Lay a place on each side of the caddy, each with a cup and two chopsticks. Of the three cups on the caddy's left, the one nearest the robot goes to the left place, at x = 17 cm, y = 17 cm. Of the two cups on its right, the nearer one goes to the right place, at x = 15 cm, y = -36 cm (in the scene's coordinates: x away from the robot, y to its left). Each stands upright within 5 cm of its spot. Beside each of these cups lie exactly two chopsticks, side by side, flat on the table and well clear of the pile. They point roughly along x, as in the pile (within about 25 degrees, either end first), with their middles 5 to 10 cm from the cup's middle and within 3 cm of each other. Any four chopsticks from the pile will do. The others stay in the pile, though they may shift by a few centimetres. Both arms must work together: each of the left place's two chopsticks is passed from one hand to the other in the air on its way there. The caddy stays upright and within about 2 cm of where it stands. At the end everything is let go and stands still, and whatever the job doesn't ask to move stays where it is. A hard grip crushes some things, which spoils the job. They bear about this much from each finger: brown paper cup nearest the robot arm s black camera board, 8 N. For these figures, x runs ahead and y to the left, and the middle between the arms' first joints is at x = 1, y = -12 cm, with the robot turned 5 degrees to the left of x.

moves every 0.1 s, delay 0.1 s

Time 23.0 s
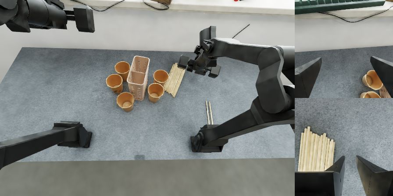C566 R566622345512593535594501465018 L442567349505568573600501492086

R457509532503506499500
R466508523503505500500
R480505513502503500500
R492502505
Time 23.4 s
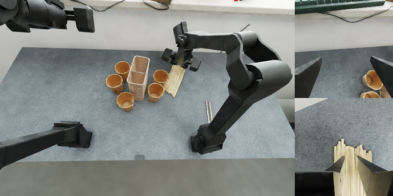C566 R551626357516591537591501458018 L442567349505568573600501492086

R499500502
hold
hold
hold
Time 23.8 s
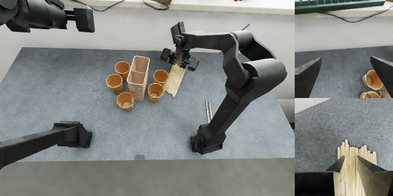C566 R550627358517591537591500458018 L442567349505568573600501492086

hold
R501501506500500500490
R503503511500500500490
R503503512
R503503511500500500507
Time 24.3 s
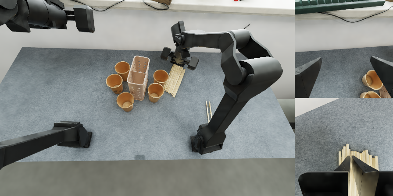C566 R551627360517591538591500458005 L442567349505568573600501492086

R504503513
R504504514
R503503510
R501505507
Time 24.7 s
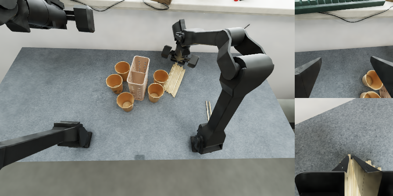C566 R552629365517591538590501457006 L442567349505568573600501492086

R501508506
R500507501
R498504496
R498502496500500500494
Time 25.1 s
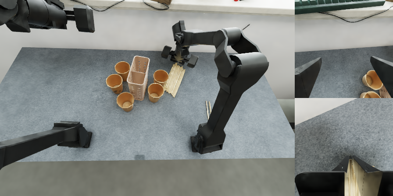C566 R552631366517591538591500458006 L442567349505568573600501492086

R499501498499500500494
hold
hold
hold
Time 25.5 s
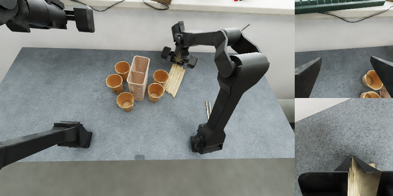C566 R552631366517591537591500458002 L442567349505568573600501492086

R502489499
R503477498
R514467489
R524462482
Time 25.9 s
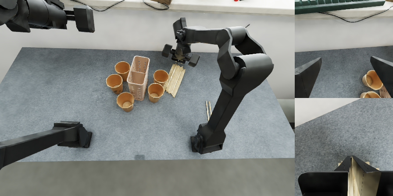C566 R553626365517591537591500457002 L442567349505568573600501492086

R531462478
R530463478
R523469482
R518476486
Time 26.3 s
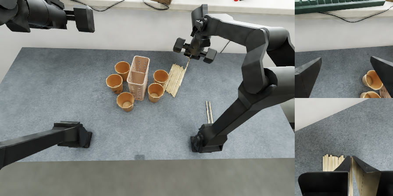C566 R564610357517591537590501457002 L442567349505568573600501492086

R509488492
R503495497
hold
hold
